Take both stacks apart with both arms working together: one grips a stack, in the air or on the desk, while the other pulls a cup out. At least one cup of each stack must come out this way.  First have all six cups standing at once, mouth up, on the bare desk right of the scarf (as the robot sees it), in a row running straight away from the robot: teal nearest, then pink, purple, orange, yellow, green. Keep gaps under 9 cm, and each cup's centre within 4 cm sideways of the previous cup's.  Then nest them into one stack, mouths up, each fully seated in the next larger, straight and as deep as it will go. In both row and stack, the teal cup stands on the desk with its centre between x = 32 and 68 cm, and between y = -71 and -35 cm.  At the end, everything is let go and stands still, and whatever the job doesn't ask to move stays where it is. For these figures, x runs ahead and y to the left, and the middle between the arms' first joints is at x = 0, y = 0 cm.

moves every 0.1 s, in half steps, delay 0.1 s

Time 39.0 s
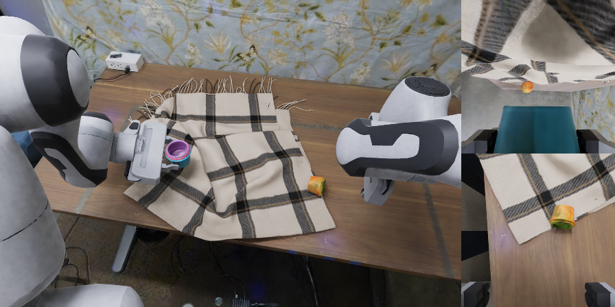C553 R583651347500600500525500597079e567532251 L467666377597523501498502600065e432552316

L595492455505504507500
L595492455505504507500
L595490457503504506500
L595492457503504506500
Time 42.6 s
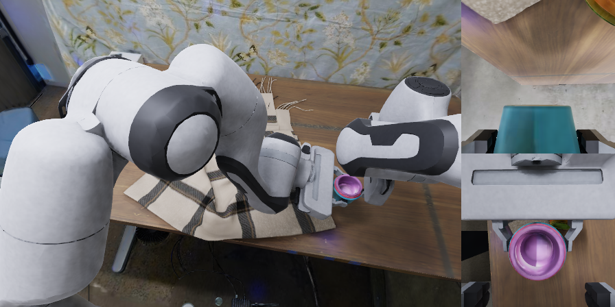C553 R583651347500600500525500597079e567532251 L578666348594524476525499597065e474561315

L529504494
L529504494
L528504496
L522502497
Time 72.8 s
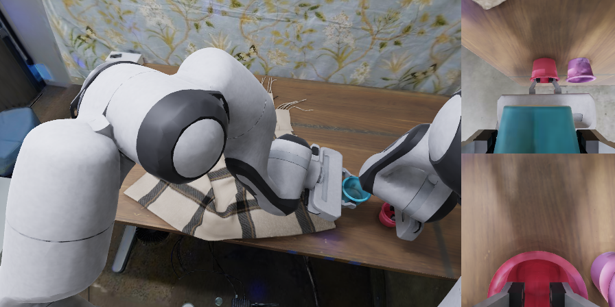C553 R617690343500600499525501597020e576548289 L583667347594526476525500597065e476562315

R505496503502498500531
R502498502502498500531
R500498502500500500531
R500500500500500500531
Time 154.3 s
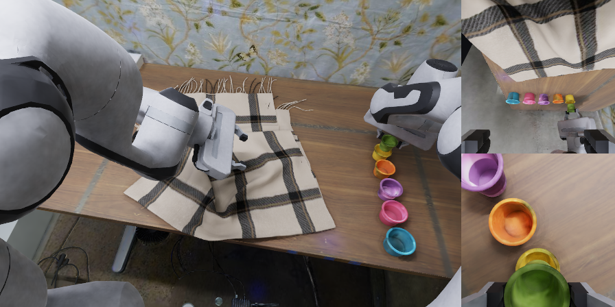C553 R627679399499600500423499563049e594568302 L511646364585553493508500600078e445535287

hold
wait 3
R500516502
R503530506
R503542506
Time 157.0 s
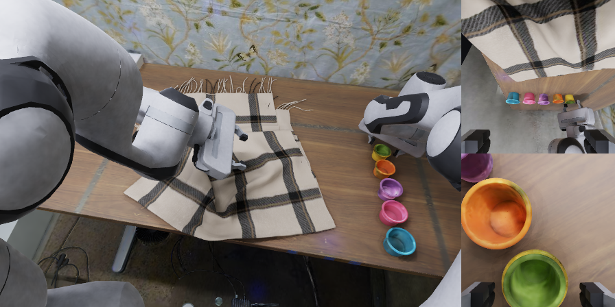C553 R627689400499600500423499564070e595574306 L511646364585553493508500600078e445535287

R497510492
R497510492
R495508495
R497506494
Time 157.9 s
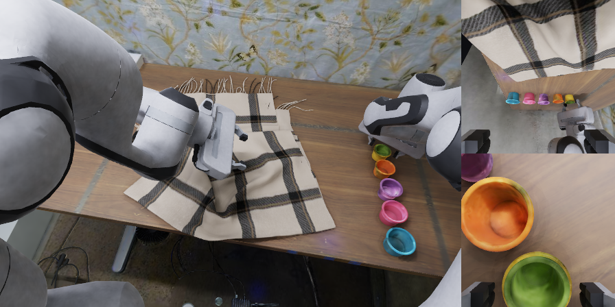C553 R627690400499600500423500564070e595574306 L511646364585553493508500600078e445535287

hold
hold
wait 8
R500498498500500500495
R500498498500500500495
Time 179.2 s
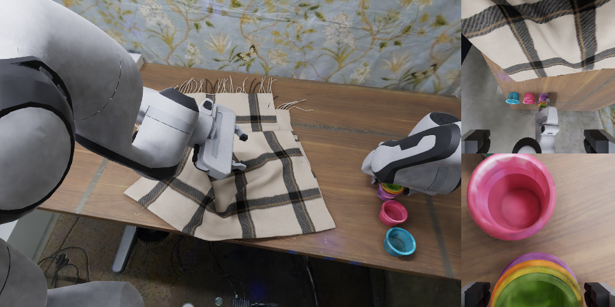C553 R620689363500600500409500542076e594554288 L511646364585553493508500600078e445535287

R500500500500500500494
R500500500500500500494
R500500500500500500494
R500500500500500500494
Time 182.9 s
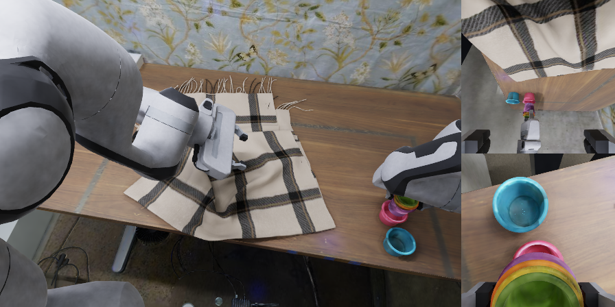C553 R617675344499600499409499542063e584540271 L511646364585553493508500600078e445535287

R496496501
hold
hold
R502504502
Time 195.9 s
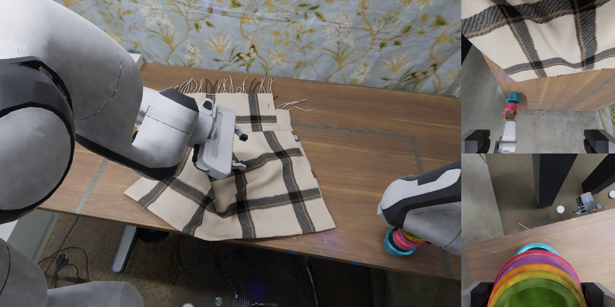C553 R613674321499600500409499542070e575535261 L511646364585553493508500600078e445535287

R504546512
R502544512
R500540512
R498534512
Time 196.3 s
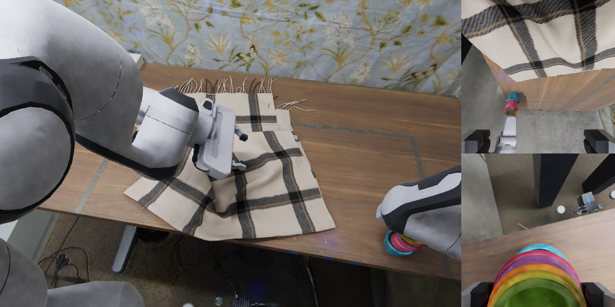C553 R614679321498600499409499541070e580536264 L511646364585553493508500600078e445535287

R498530512
R496530513
R493530511
R493528511
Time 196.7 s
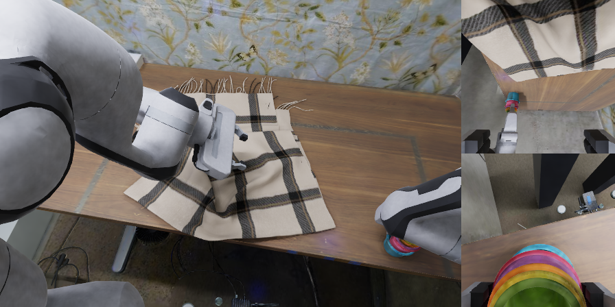C553 R614682321498600499409499541070e583538266 L511646364585553493508500600078e445535287

R493522511
R493516511
R496512513
R496510513
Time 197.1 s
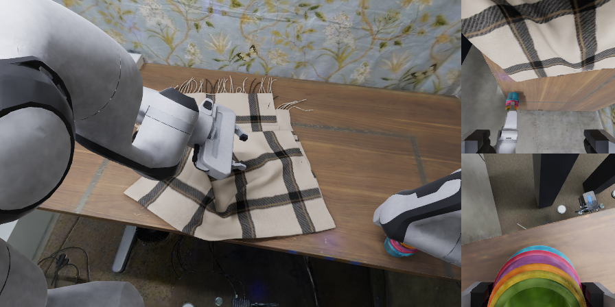C553 R614684321498600499409499541070e585539268 L511646364585553493508500600078e445535287

R495508511502500498514
R495508507500500498509
R496504503500500500507
hold
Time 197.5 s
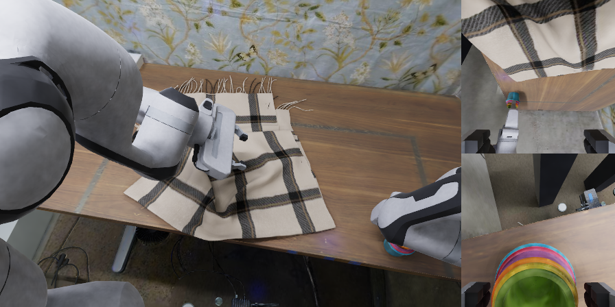C553 R613685323499600500409500541077e586540269 L511646364585553493508500600078e445535287

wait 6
R502492498
R502484498
R502466498
R500448498
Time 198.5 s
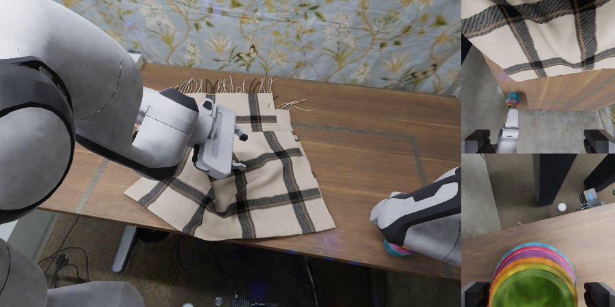C553 R613685323499600500409499541077e585539269 L511646364585553493508500600078e445535287

R499412496
R499382494
R499374490
R496380486
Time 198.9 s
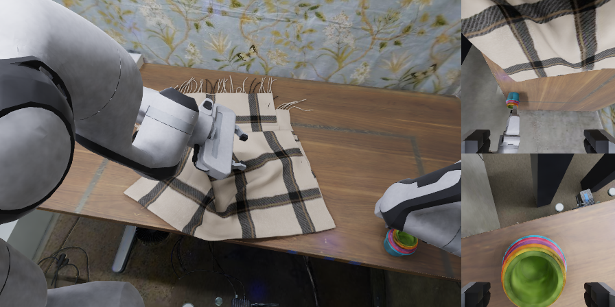C553 R614677324498600500409498542077e580536264 L511646364585553493508500600078e445535287

R494416483
R489450481
R485480482
R482494484
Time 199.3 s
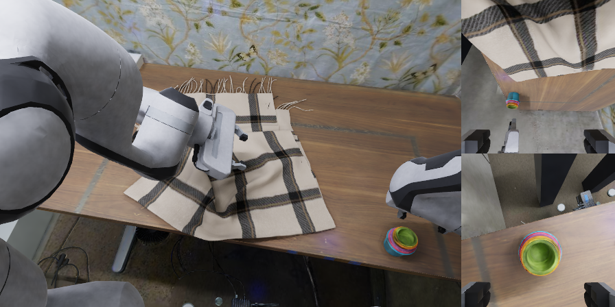C553 R616665324501600500409501542077e569533256 L511646364585553493508500600078e445535287

R482496486
R484496488
R486494490
R491492493
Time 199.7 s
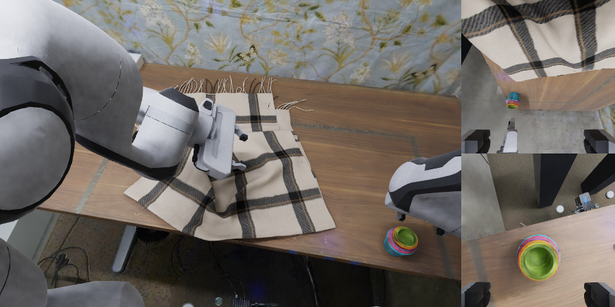C553 R615665323499600499409499542077e568533255 L511646364585553493508500600078e445535287

R494490497
R496492499
R498496500
hold
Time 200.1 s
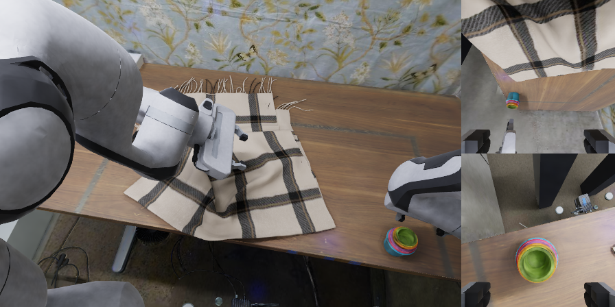C553 R614664323499600500409499541077e566532254 L511646364585553493508500600078e445535287

hold
hold
hold
hold
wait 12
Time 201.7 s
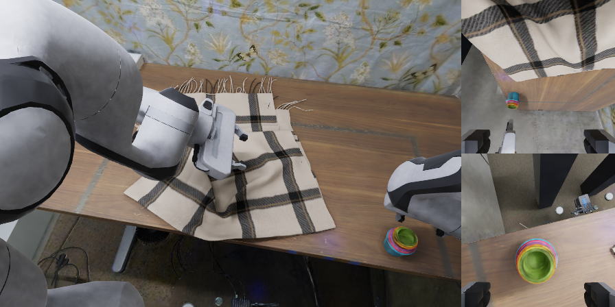C553 R613664322499600499409499541077e566532254 L511646364585553493508500600078e445535287

R503500504
R503498504
R503498504
hold
hold
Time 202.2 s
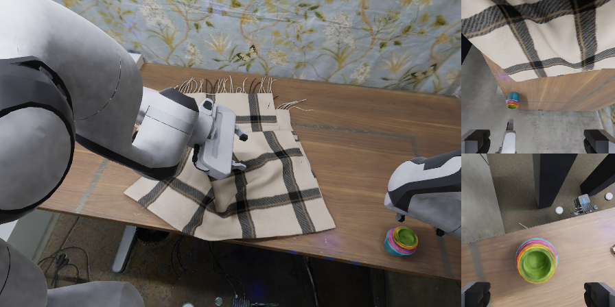C553 R613664322499600499409499541077e566532254 L511646364585553493508500600078e445535287

hold
hold
hold
hold
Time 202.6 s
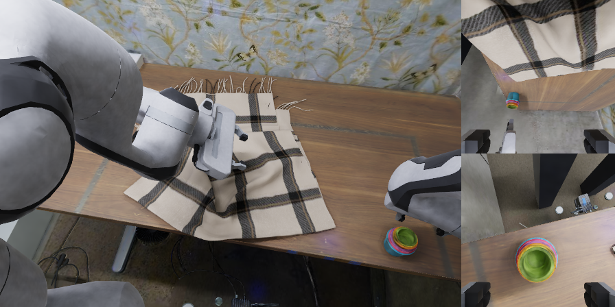C553 R614664323499600500409499541077e566532254 L511646364585553493508500600078e445535287

done
